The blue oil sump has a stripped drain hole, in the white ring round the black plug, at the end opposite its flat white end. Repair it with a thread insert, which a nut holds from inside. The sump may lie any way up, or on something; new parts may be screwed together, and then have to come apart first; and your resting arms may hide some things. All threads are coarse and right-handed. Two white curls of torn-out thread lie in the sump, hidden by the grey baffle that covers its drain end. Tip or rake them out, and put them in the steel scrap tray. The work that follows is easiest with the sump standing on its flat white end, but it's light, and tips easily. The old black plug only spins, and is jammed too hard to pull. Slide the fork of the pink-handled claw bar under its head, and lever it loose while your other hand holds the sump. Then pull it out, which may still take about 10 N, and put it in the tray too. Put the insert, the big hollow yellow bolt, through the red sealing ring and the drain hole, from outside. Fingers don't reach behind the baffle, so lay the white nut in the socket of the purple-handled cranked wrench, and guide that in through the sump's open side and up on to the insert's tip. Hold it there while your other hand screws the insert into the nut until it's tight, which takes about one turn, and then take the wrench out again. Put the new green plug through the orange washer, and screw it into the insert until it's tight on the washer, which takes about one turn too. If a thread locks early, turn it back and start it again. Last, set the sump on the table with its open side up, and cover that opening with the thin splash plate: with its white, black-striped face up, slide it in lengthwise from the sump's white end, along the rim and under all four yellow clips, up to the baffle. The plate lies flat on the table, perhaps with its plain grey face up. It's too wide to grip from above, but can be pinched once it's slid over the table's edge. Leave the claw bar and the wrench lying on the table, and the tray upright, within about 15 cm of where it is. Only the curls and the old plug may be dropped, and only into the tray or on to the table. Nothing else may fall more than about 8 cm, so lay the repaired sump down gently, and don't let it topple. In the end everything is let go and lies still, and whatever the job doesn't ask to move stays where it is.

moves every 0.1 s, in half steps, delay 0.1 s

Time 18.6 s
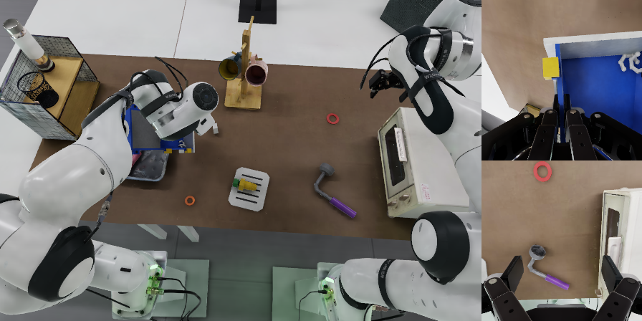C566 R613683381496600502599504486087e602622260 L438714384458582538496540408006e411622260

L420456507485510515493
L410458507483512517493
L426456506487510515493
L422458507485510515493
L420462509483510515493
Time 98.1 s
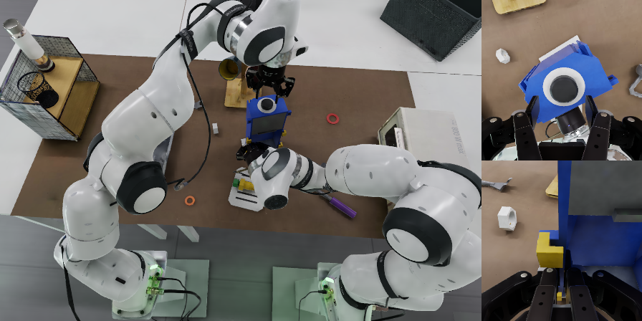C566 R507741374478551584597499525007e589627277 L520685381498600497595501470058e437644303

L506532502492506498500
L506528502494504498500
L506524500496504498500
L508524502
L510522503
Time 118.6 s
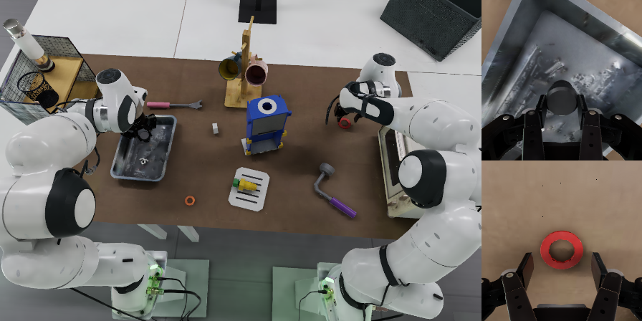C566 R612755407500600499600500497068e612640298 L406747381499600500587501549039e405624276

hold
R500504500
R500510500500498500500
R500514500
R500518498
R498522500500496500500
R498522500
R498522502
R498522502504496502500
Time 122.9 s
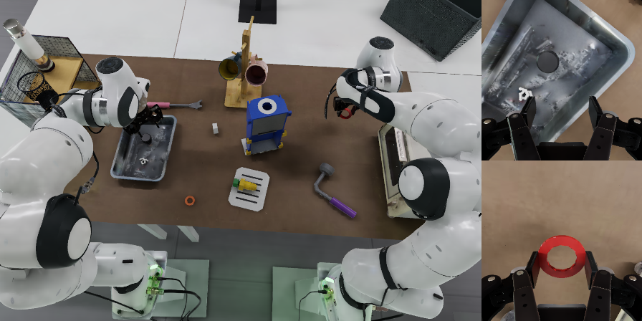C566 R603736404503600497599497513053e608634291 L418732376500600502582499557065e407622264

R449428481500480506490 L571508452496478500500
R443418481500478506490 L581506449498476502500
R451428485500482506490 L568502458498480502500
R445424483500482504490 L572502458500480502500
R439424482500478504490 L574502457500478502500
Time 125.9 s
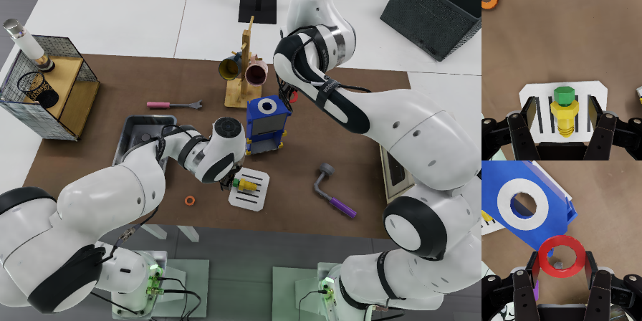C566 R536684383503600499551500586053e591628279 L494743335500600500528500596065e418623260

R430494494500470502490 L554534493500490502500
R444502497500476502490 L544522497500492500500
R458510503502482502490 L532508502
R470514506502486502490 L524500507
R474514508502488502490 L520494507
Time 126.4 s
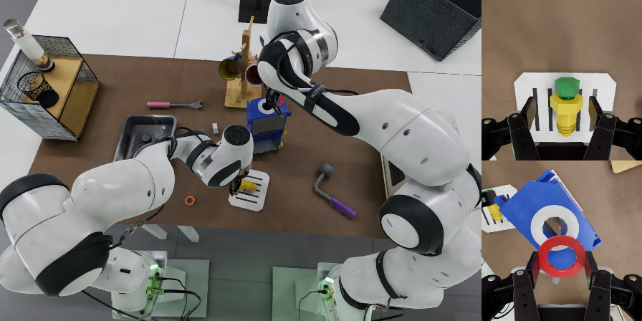C566 R527686380504600498540501592053e590629281 L498748333500600499524501597065e419623265

R476514507504488502490 L518494507
R476512507504490502490 L518494507
R474512508506490502490 L516496503
R475512510506490502490 L512498501
R477512509506492504490 L506500500
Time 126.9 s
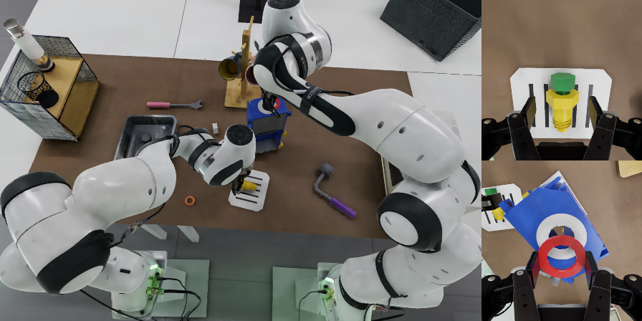C566 R524688379504600496536502593053e589630283 L501747334500600500523500597065e420624267

R481508511506492504490
R485506513506494504490 L496500498
R485502513508496504490 L494500498
R485500515508496504490 L494498498
R487500513508496504490 L494498498
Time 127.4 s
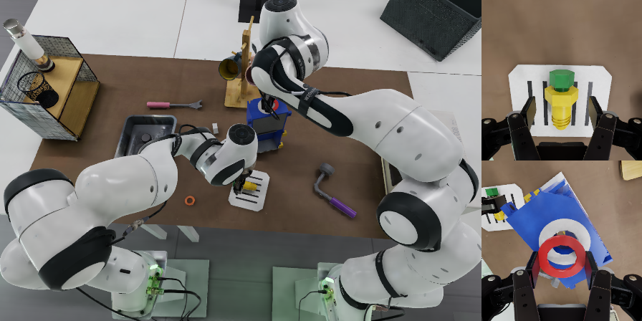C566 R523690379504600496535502594053e589630283 L501747334500600500523500597065e420624268

R487500513508496504490 L496498498
R491500509506496502490 L496498500
R496498506 L498496500
L498496500
L498496500
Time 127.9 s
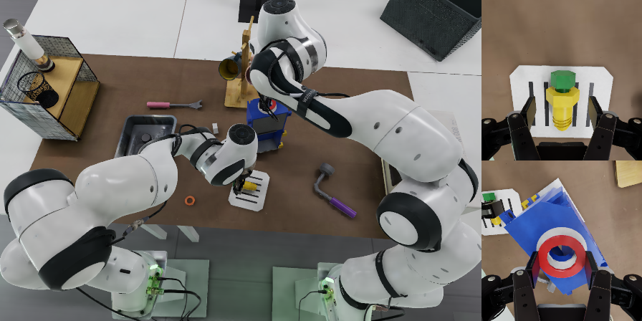C566 R522690381503600499533500595053e589630283 L501747334499600499523501597065e420624268

hold
hold
hold
hold
hold
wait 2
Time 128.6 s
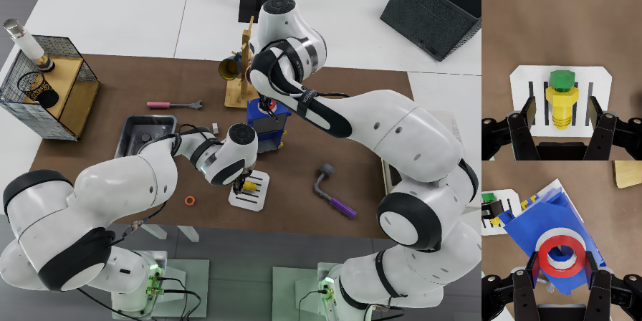C566 R522690381503600500533499595053e589630283 L501747334499600500523500597065e420624267

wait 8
R500508496
R500514496
R500518496
R500520498
R498520500
R498514500
R496508500
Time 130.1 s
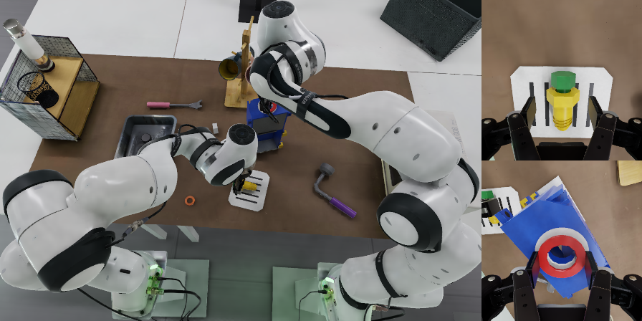C566 R522693380504600499533500595053e589630283 L501747334499600500523501597065e420624267

R496502500
R496500500
R496500502
R496500502
R496500502
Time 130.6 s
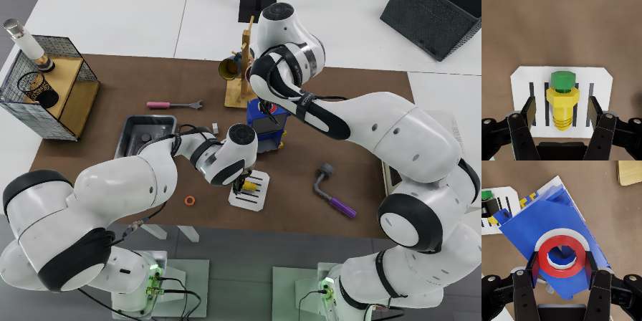C566 R522693380504600499533499595053e589629282 L501747334499600500523500597065e420624267

hold
hold
hold
hold
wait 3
L500516502
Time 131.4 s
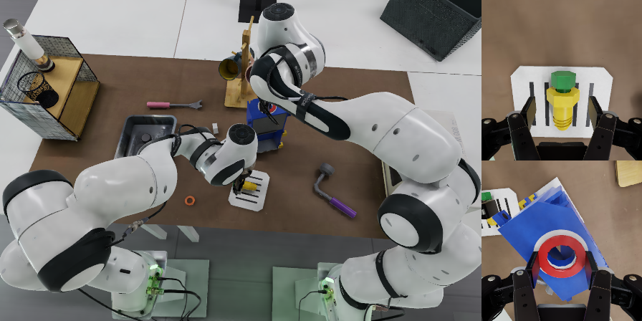C566 R522693380503600500533499595053e589629282 L501747334499600500523501597065e420624267

L500528502
L500538502500502500500
L502534502
L504534504
L506532508
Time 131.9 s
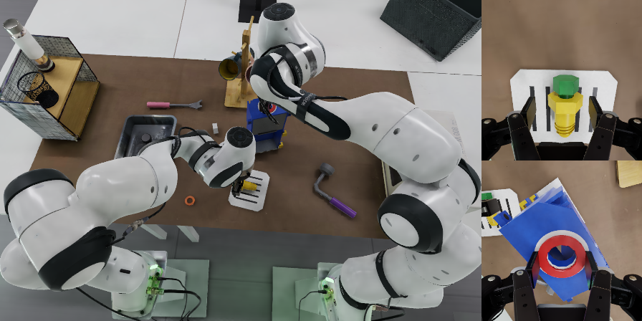C566 R522693380503600500533499594053e589629282 L500750333500600500523501597065e420624268

L506532508
L508532508
L506532508
L506532508
L506526508
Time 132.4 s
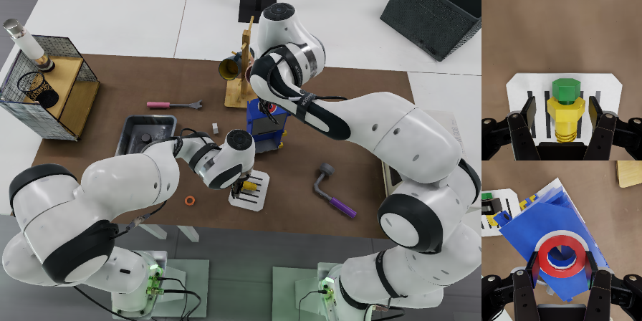C566 R522693380503600500533499594053e589629282 L500754333500600500524501597065e421624271

L508520508
L508514508
L508512508
L508510508
L508510508
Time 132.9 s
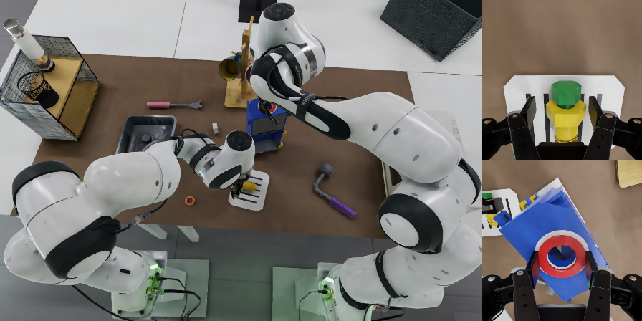C566 R522693380503600500533499594053e589629282 L500755334499600500524500597065e421625273

L508510506
L508506504
L508502504
L508498504
L504496502
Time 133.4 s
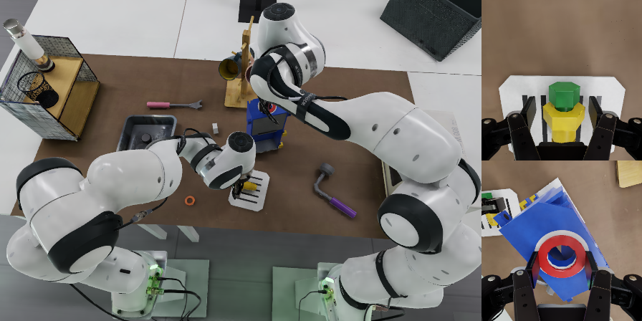C566 R522693380503600500533499594053e589629282 L500757334499600500523500597065e422625274

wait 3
L498498498
L498498498
L498498498
L498498498
L498498498
L498498498
L498498498
hold
L498498498498502500460
L498498498498502500460
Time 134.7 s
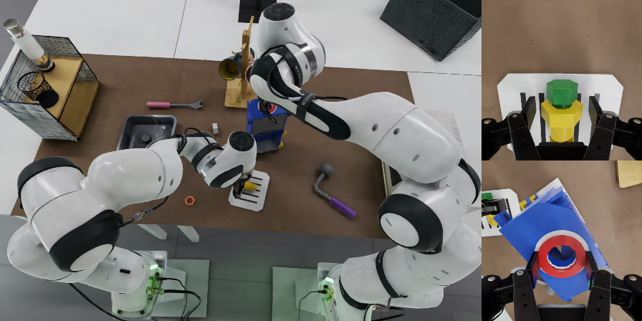C566 R522693380503600500533499594053e589629282 L501757334499600500523501597063e422625275

L498498498498502500460
L500498500500502500460
L500500500500502500460
L500500500500502500460
L500500500500502500460
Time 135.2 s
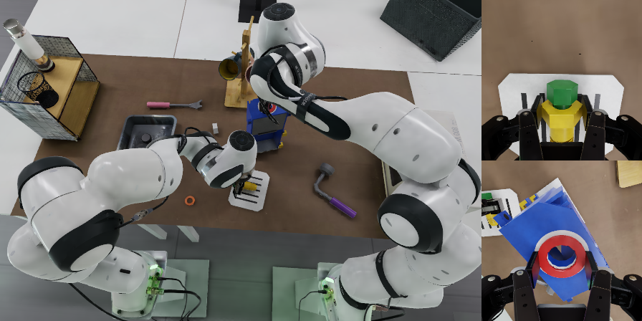C566 R522693380503600500533499594053e589629282 L501757334499600499524501597049e422625275

hold
hold
hold
hold
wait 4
R500500500498500500514
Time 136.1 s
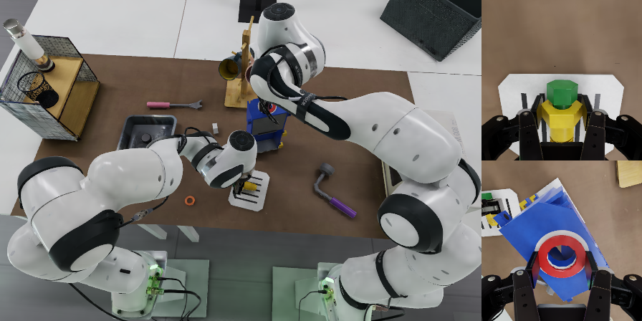C566 R522693380503600500533499594053e589629282 L501757334499600499524501597049e422625275

R500500500498500500512
R500500500498500500512
R500500500498500500506
hold
hold
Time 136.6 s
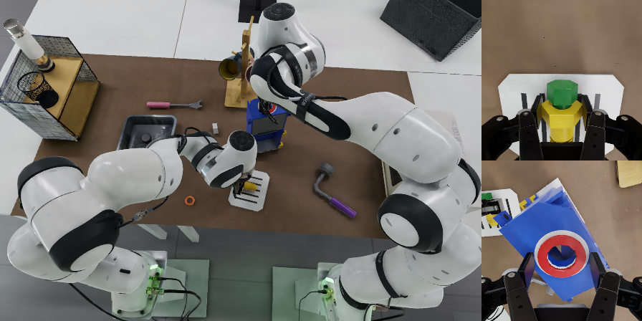C566 R522693380503600500533499594065e589629282 L501757334499600499524501597049e422625275

hold
hold
hold
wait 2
L500470500
L500440500
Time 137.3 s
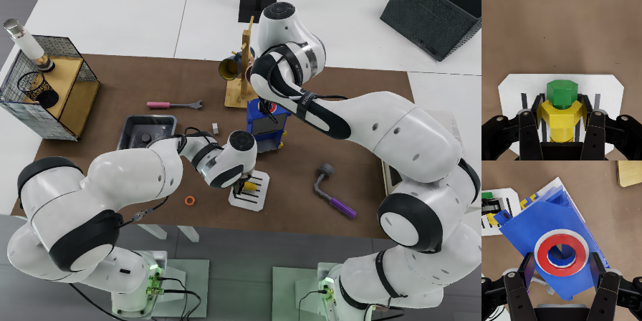C566 R522693380503600499533500594065e589629282 L500757334498600499524501597049e421625274

L500434500
L500436504506516504490
L500448506511532509490
R498470496 L502468504513542513490
R500440496500502500500 L504486506515546515490
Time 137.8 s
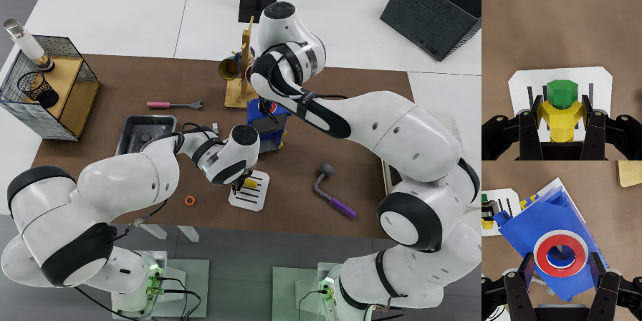C566 R522693380503600498533500594065e589630283 L501747335495600502535500594049e421624269

R498436496 L504496506513536511490
R501424490494512502500 L504502508511534511490
R505420482488522503500 L507504510511536511490
R505428482486526503500 L507504510509534511490
R505426480482534505500 L512506507509538511490
